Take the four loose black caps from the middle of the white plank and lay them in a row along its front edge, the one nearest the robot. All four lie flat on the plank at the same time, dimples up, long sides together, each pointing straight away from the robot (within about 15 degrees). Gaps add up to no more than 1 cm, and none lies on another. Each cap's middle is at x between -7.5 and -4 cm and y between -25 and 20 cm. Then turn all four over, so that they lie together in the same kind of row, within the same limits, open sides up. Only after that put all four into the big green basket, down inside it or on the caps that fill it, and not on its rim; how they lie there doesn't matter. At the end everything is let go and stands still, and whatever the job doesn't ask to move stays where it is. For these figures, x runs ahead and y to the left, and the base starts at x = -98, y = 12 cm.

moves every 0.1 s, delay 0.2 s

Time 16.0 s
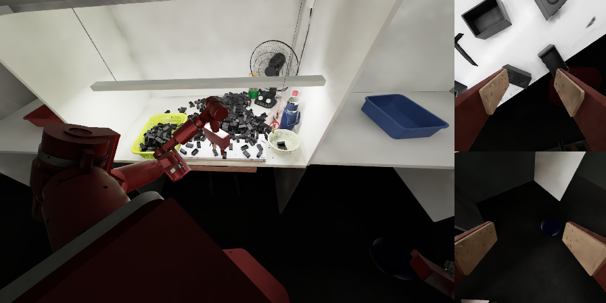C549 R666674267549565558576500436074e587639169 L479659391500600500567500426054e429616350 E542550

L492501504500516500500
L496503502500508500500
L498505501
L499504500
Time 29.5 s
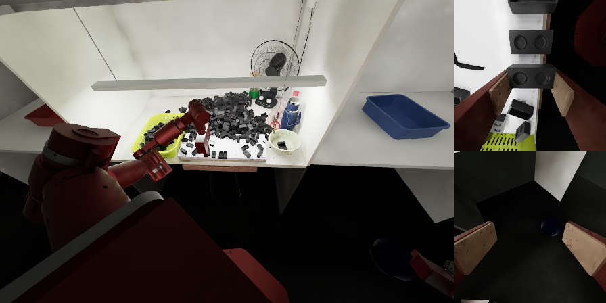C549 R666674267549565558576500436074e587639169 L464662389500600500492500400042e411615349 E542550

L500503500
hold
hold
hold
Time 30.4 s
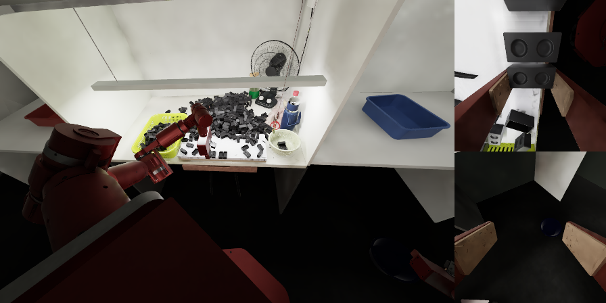C549 R666674267549565558576500436074e587639169 L465665389500600500492500400042e412616349 E542550

L500500500500501500511
hold
hold
hold
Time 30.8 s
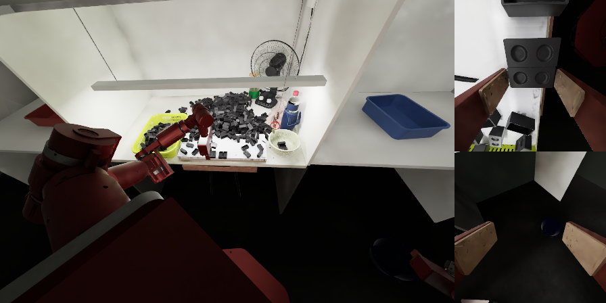C549 R666674267549565558576500436074e587639169 L466665389500600500492500400054e412616349 E542550

hold
L499492500
L499485500
L501488500506499499500
L501493499512499499500
L504493495522501499491
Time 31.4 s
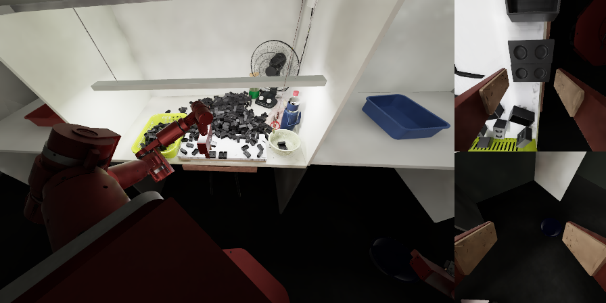C549 R666674267549565558576500435074e587639169 L466661389500600502491502400054e412616349 E542550

L508490492530501498491
L514494487533501497491
L519498485535501497492
L521503484536501498490
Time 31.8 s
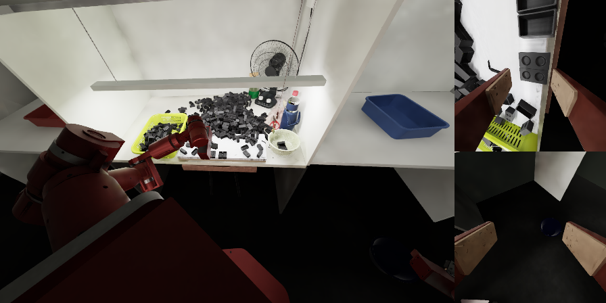C549 R666674267549565558576500436074e587639169 L469657388503592538493539408044e405620341 E542550

L522506485536501498492
L522508487536501498494
L521509489537501498495
L517510493535501498500
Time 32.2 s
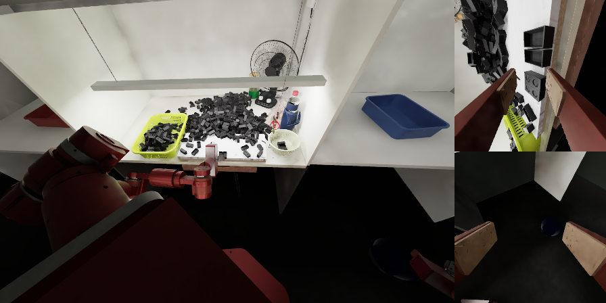C549 R666674267549565558576500436074e587639169 L478658382506558582495582443032e404628328 E542550

L513509498533501498500
L508507500524500499500
L504505501516500499500
L501502501508500499500
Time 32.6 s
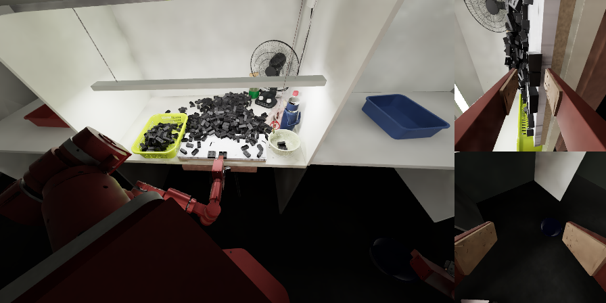C549 R666674267549565558576500435074e587639169 L484663380508511599498599489030e411633321 E542550

hold
hold
hold
L500501508
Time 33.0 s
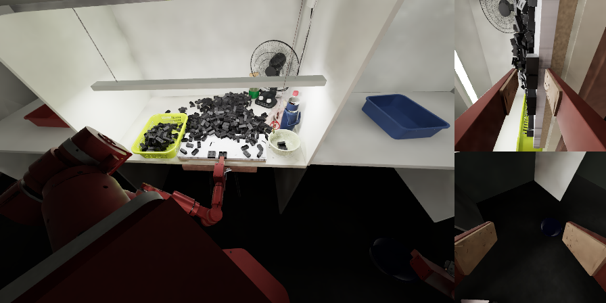C549 R666674267549565558576500435074e587639169 L485664380508501600500600499030e415634319 E542550

L499501516
L500500512500500501494
L500500505500500501494
L500500501500500500475
L500500500500500500476
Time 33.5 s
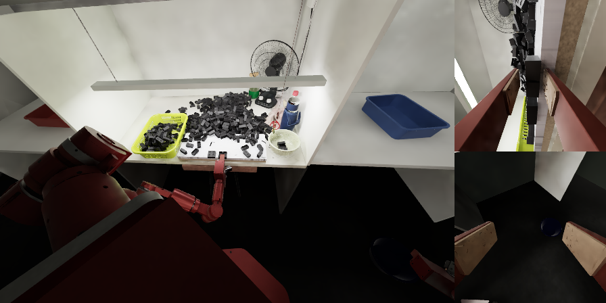C549 R666674267549565558576500435074e587639169 L485664384508500600500600500026e415634321 E542550

L500500500500500500486
L500501500500500500486
L500500501500500500486
L500500500
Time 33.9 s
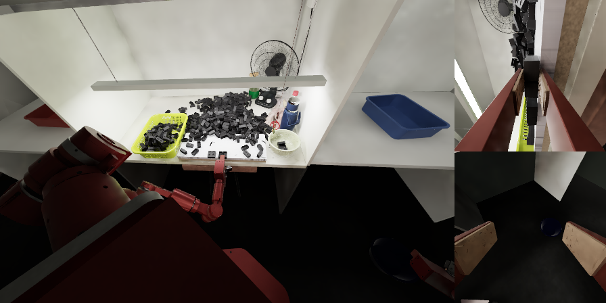C549 R666674267549565558576500435074e587639169 L485664384508500600499600500015e415633321 E542550

hold
L501495498500500506490
L502490496501500513490
L502489500502500530490
L501490504503500545490
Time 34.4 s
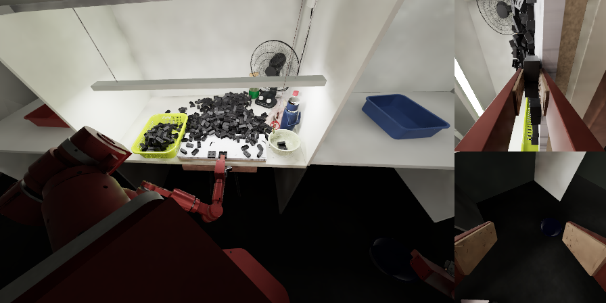C549 R666674267549565558576500436074e587639169 L486663384508501600492600500015e415633322 E542550

L501492508504500550490
L500495510505500552490
L499497508504501552490
L499499505504500552490
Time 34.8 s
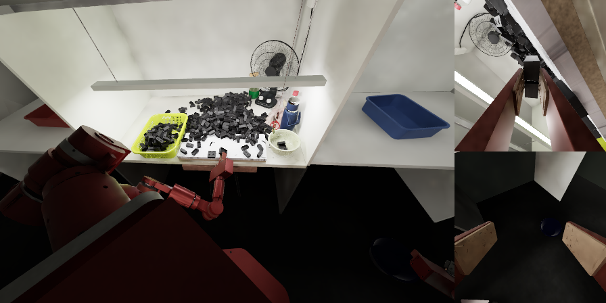C549 R666674267549565558576500436074e587639169 L486659385508501600436577504015e416632325 E542550

L498500503505500552490
L497500502504500552490
L496500501504500552490
L497499500504500552490
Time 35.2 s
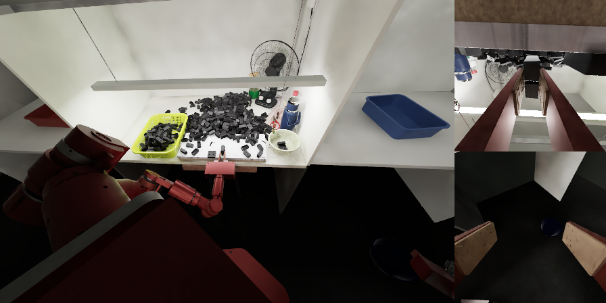C549 R666674267549565558576500435074e587639169 L485658388508500600401493508015e417629331 E542550

L497499498504500552490
L496499496504500552490
L496502494504500550490
L497505492504500547490
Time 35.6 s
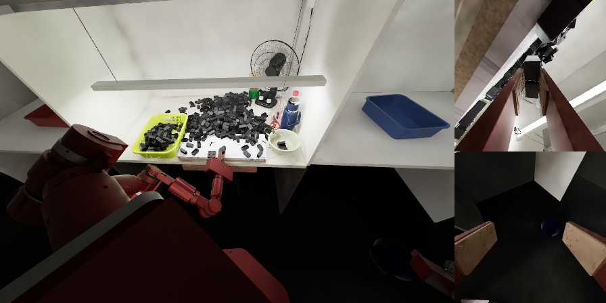C549 R666674267549565558576500435074e587639169 L484658387508500600439421505015e418626335 E542550

L498508493503500533490
L498511495502500520490
L497511498500501510490
L496509500
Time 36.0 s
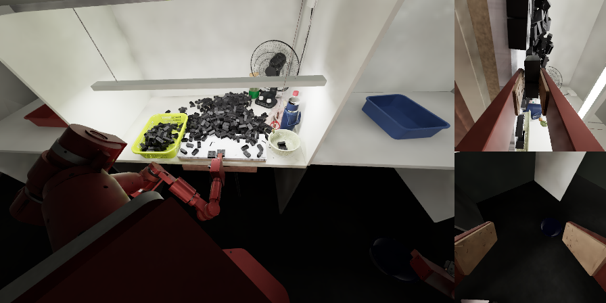C549 R666674267549565558576500435074e587639169 L482661384508500600496400500015e420625337 E542550

L495505501
L495502503
L497501502500500500514
L499500500500500500513
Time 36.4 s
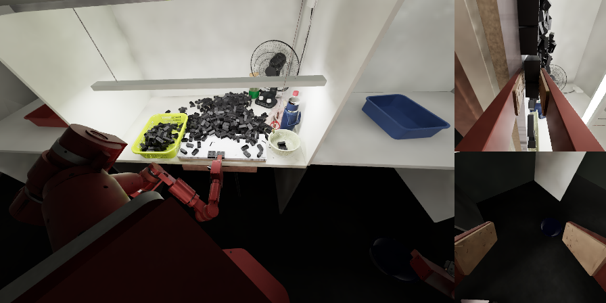C549 R666674267549565558576500435074e587639169 L481663384509500600501400500015e420626337 E542550

L499500500
hold
hold
hold
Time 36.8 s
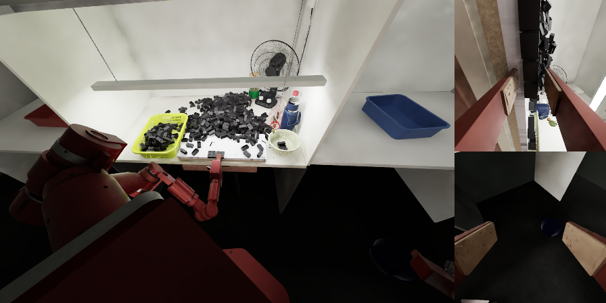C549 R666674267549565558576500435074e587639169 L481664385509501600501400500029e419625337 E542550

hold
L497501498
L494501497
L485500496
L476500495
L478500498
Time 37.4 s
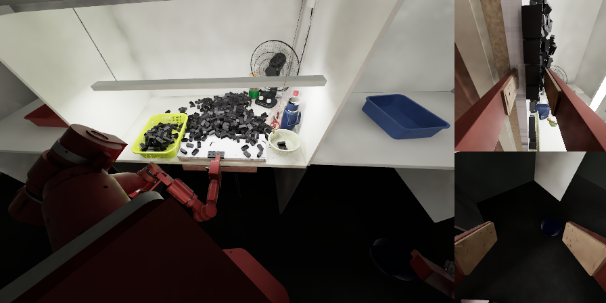C549 R666674267549565558576500435074e587639169 L478664384509501600501400501029e417625337 E542550

L482500500
L490500500
L498500500
hold
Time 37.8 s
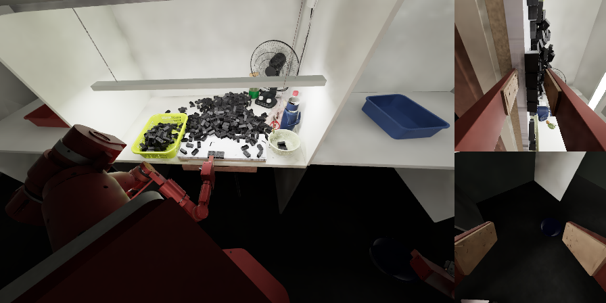C549 R666674267549565558576500436074e587639169 L470664383509501600501400501029e411624337 E542550

hold
L500499506501499499500
L500499512
L500499508500500500495
L501500503500500500495
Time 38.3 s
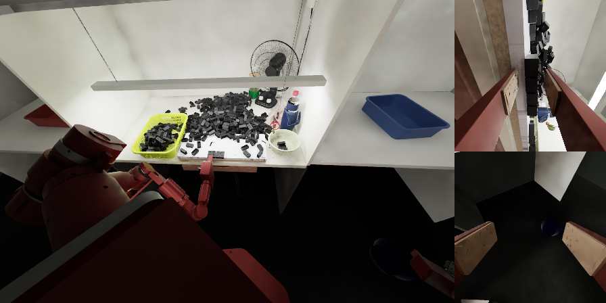C549 R666674267549565558576500435074e587639169 L469664384508500600501400500029e410624337 E542550

L501500502500500500475
L500500501500500500476
L500500500500500500486
L500500500500500500486
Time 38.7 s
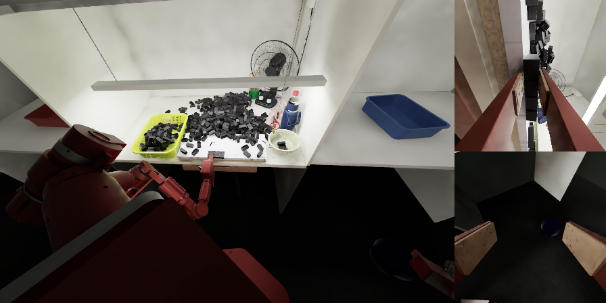C549 R666674267549565558576500435074e587639169 L470664386508500600501400500015e410623338 E542550

L500500501500500500486
hold
L498495498499500494490
L497490495499500487490
L496490500498500470490
L497490504496500454490
L497493507496500450490
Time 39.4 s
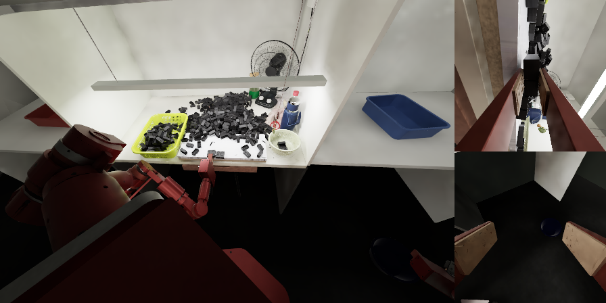C549 R666674267549565558576500435074e587639169 L469661386508500600482402502016e408623338 E542550

L497496509496500449490
L499499507496500448490
L500500504496500448490
L500500502496500448490
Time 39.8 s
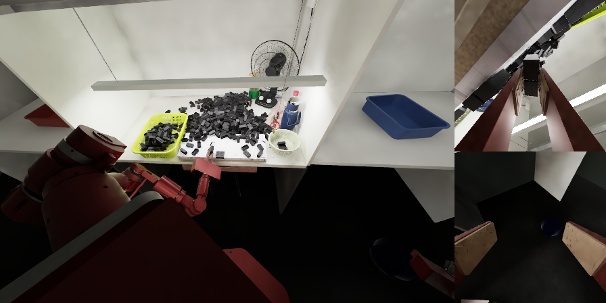C549 R666674267549565558576500435074e587639169 L468658389508500600416445507015e403623335 E542550

L500501501495500448490
L500501499495500448490
L500501498496500448490
L500501496496500448490
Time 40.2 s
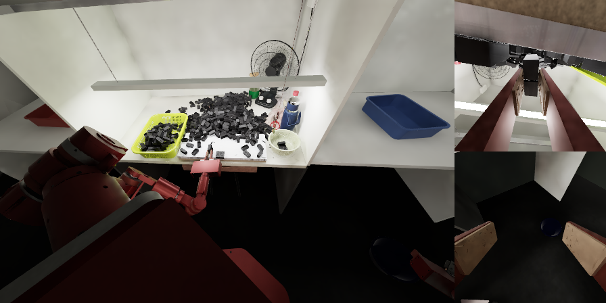C549 R666674267549565558576500435074e587639169 L468658390508500600404527507015e400625331 E542550

L499501494496500448490
L499503492496500451490
L500506491496500454490
L500509492497500467490
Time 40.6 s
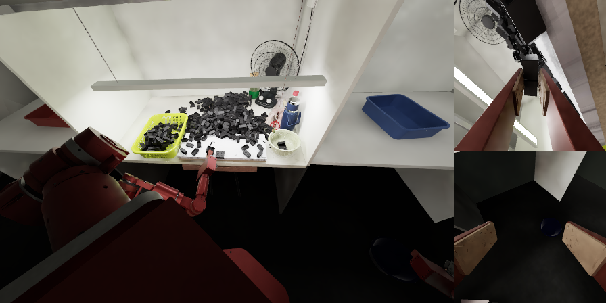C549 R666674267549565558576500435074e587639169 L468658388508500600456590503015e399627326 E542550

L500511494498500480490
L503510498499500491490
L505508500
L505504501
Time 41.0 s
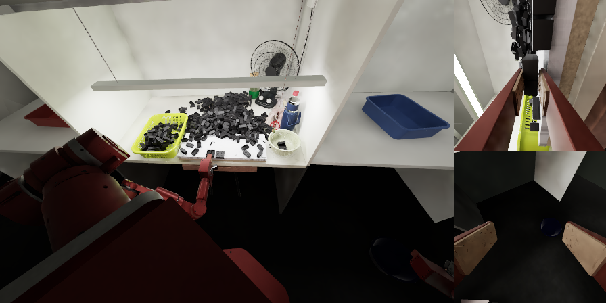C549 R666674267549565558576500435074e587639169 L468662385508501600499600499015e399629321 E542550

L505501502
L503500501500500500514
L501501500500500500513
hold
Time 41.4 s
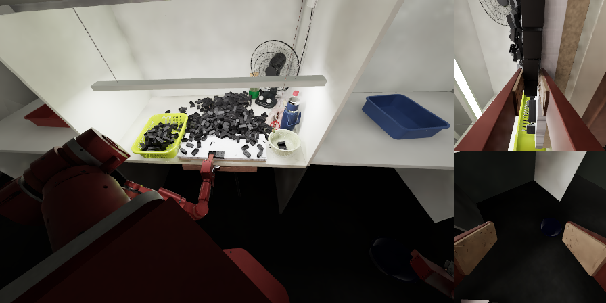C549 R666674267549565558576500435074e587639169 L470664386508501600499600500015e401630320 E542550

hold
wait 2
L502500498
L504500495
L515500492
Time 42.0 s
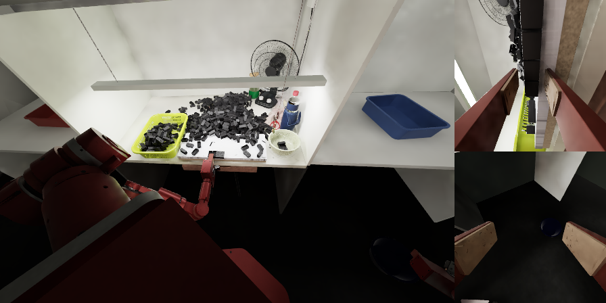C549 R666674267549565558576500435074e587639169 L470664386508501600499600499029e402631320 E542550

L524500491
L523500495
L518500498
L510500499
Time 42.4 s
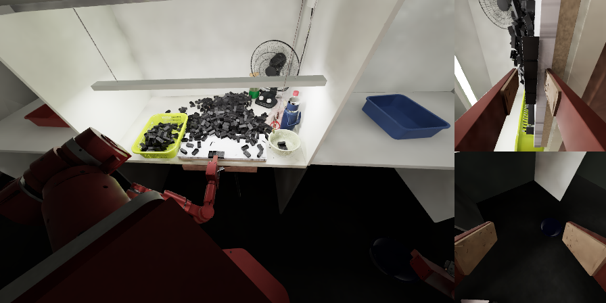C549 R666674267549565558576500435074e587639169 L476664383508501600499600499029e406633319 E542550

L502500499
hold
hold
L501500504
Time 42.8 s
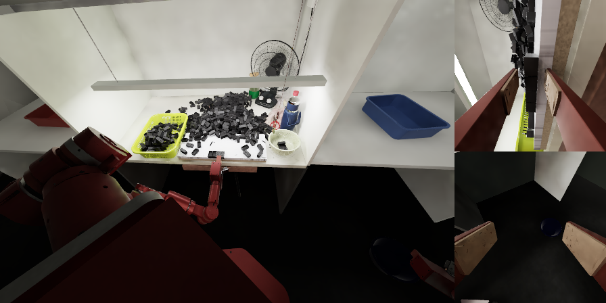C549 R666674267549565558576500435074e587639169 L481664382508501600499600499029e411634318 E542550

L501500507
L501500505500499500495
L500500504500499500495
L499500502500500500475
L500500500500500500476
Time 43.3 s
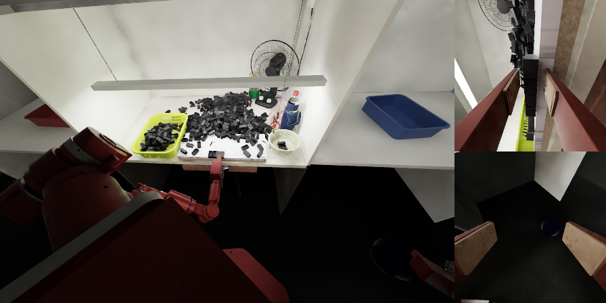C549 R666674267549565558576500435074e587639169 L481664384508501600499600499026e411634319 E542550

L500500501500500500486
L500500500500500500486
L500500500500500500486
hold
L501495498501500506490
L502490496501500513490
L503489500502500530490
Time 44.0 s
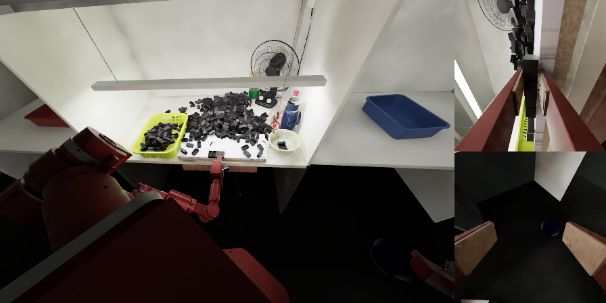C549 R666674267549565558576500435074e587639169 L482664384508501600497600499015e412633319 E542550

L504490504504500545490
L504492508504500550490
L503494509504500552490
L502497507504500552490
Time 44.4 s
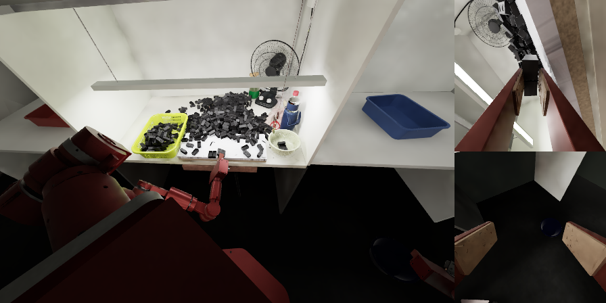C549 R666674267549565558576500435074e587639169 L483660385507500600445584504015e412632322 E542550

L501499506504500552490
L501499504504500552490
L500499502504500552490
L500499501504500552490
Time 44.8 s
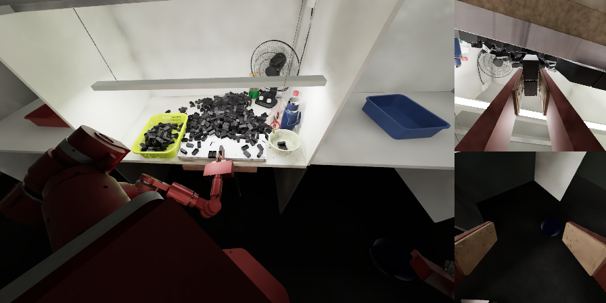C549 R666674267549565558576500435074e587639169 L484659387508500600401514507015e414630328 E542550

L500500500504500552490
L500500497504500552490
L500499495504500552490
L499502493504500549490
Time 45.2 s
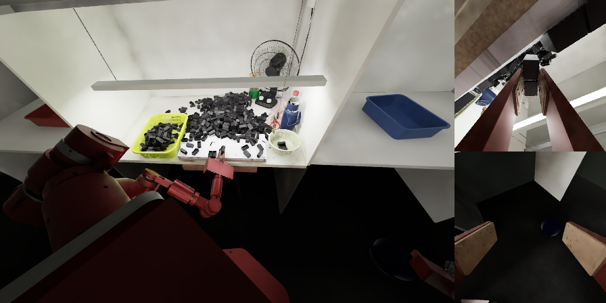C549 R666674267549565558576500435074e587639169 L484659387508500600424435506015e416628332 E542550

L499505492504500547490
L500508494502500533490
L500510495501500519490
L497510498501500510490
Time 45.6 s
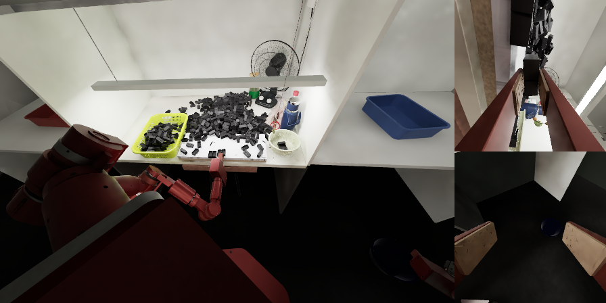C549 R666674267549565558576500435074e587639169 L483660384508500600488401501015e418627334 E542550

L496509501
L495505502
L495501503
L498501502499501500514
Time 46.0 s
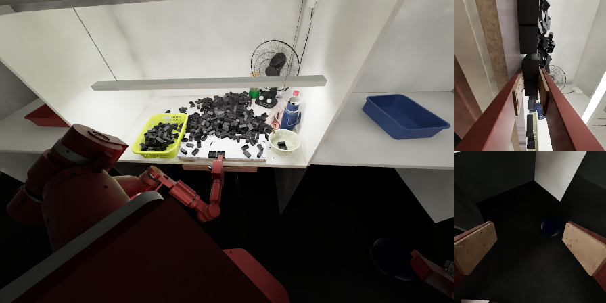C549 R666674267549565558576500435074e587639169 L482663384508500600501400500015e419627334 E542550

L499501501500501500513
hold
hold
hold
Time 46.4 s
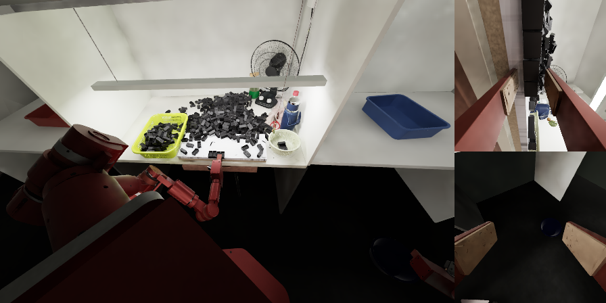C549 R666674267549565558576500435074e587639169 L481664385509500600501400500029e418627334 E542550

hold
L497499498
L494499496
L484500496
L475500496
L477501498
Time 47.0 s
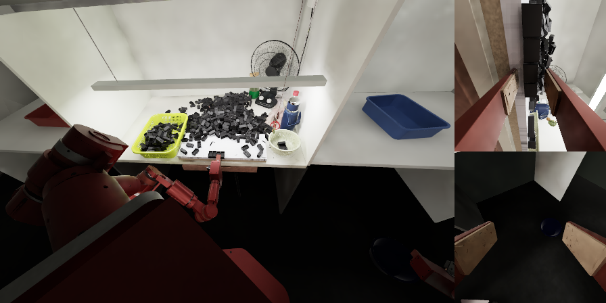C549 R666674267549565558576500435074e587639169 L480664384509500600501400500029e417627334 E542550

L482501500
L490500500
L497500500
hold
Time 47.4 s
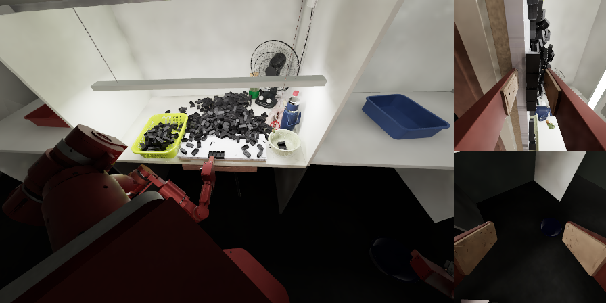C549 R666674267549565558576500435074e587639169 L471664383509500600501400500029e410626334 E542550

hold
L500499506
L500499512500499500500
L500500509500499500495
L500500505500500500495
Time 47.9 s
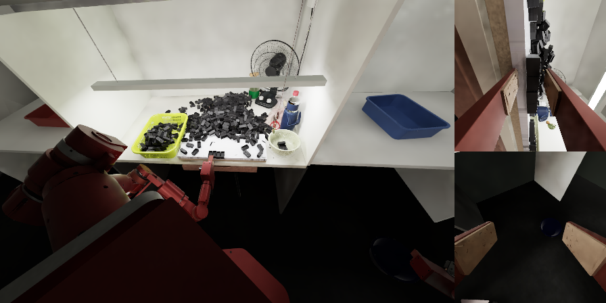C549 R666674267549565558576500435074e587639169 L470664384509500600501400500029e409625335 E542550

L500500502500500500475
L501500500500500500476
L500500501500500500486
L500500501500500500486
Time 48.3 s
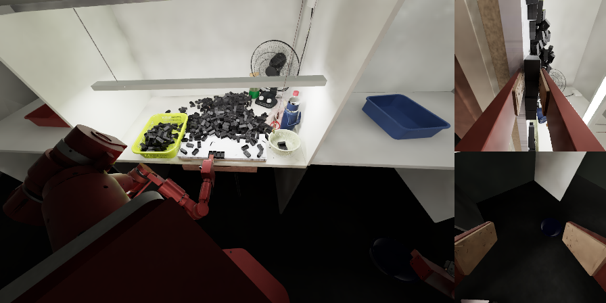C549 R666674267549565558576500435074e587639169 L470664386508500600501400500016e409625335 E542550

L500500500500500500486
hold
L498494499499498499490
L497487497498496498490
L495485501495493495490
L494486505493490492490
L487478510489483487490
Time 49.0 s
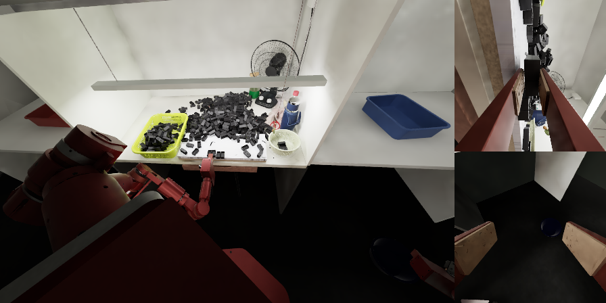C549 R666674267549565558576500435074e587639169 L469660386504503600498400503015e408624336 E542550

L479471513484476482490
L471471515483474478490
L466473516483473476490
L459476516483474475490
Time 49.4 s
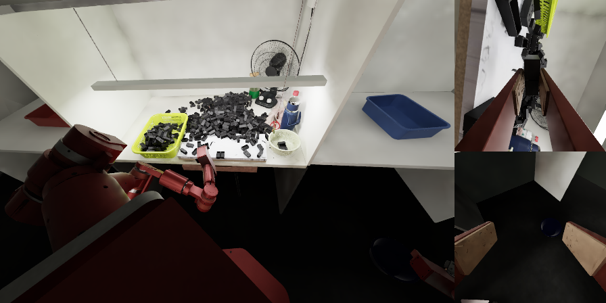C549 R666674267549565558576500435074e587639169 L461650391478524594472406518015e408623338 E542550

L455479516483475473490
L450484515482477472490
L448488513482480471490
L445491511481483471490
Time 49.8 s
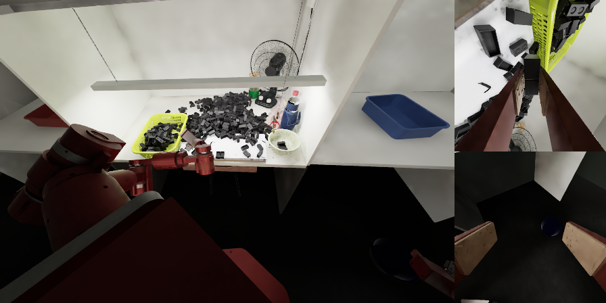C549 R666674267549565558576500435074e587639169 L442640398461560570431431521015e403620341 E542550

L443493509481486471490
L448508506480489472490
L454522505479491472490
L476538503482494478490
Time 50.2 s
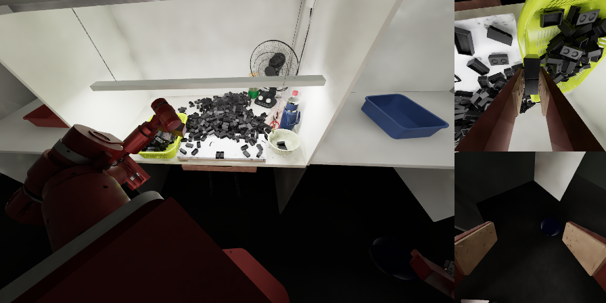C549 R666674267549565558576500436074e587639169 L421637402478587543406469515015e389615340 E542550

L496550503486496484490
L501539502492498492490
L500525502e490497494
L500515502e487493495
